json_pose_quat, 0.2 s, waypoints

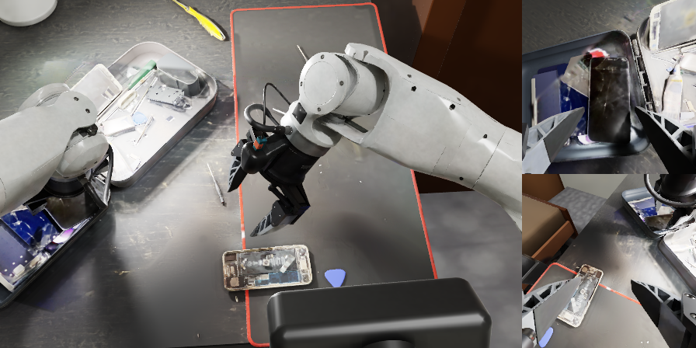R 390 65 108, -23 53 -82, 91 41 0, 79. L 465 359 49, 21 27 -94, 62 -78 -8, 79. Camera -38 73 910, 52 -3 -86, -6 -100 0
{"right": {"position": [0.390, 0.065, 0.108], "rotation": [0.253, -0.519, -0.799, -0.167], "gripper": 0.079}, "left": {"position": [0.465, 0.359, 0.049], "rotation": [0.093, -0.933, -0.315, -0.145], "gripper": 0.079}}

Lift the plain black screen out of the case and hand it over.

{"right": {"position": [0.389, 0.065, 0.108], "rotation": [0.252, -0.520, -0.799, -0.167], "gripper": 0.080}, "left": {"position": [0.463, 0.359, 0.039], "rotation": [0.093, -0.935, -0.311, -0.145], "gripper": 0.080}}
